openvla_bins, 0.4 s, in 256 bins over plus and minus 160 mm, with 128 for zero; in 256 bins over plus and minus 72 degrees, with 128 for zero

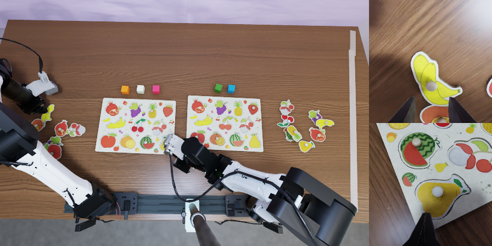R -45 98 757, -66 -13 74, 45 -85 26, 0. L -536 -55 791, -1 33 94, 73 64 -22, 31. Camera 795, 1 -29 -96

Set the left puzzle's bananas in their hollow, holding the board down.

126 131 137 128 128 128 0 129 132 137 128 128 128 86
